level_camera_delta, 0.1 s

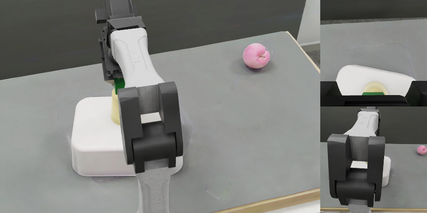R -92 773 882, -15 79 59, 98 2 21, 36. Camera 971, 0 70 72, 100 0 0

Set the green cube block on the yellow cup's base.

R500505502498500499487
